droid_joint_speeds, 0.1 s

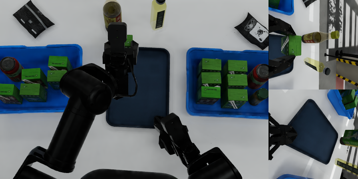R joints 15 -20 23 -111 -5 41 7, 371 -81 20, 60 40 -69, 56 -83 1, 0. L joints -22 2 -23 -93 40 57 46, 584 41 168, 71 -1 -70, 0 -100 1, 57. Camera 134 -10 1176, 28 1 -96, 3 -100 0

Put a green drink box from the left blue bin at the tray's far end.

[0.00, 0.00, 0.00, 0.00, 0.00, 0.00, 0.00, 1.00, -0.24, 0.16, -0.48, 0.78, 0.09, -0.79, -0.17, 0.55]
